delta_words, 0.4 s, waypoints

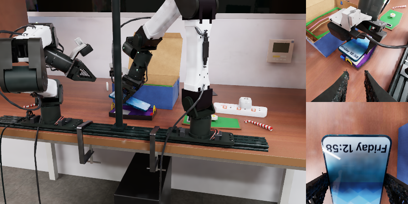R -102 297 975, -39 91 9, 22 0 97, 76. L -218 210 926, 78 54 33, 39 1 -92, 21. Camera 367, 0 31 95, 100 -1 0

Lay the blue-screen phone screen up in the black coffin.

R right 1 down 14 near 1 tipaway 0 close 41 L right 0 tipaway 0 open 1
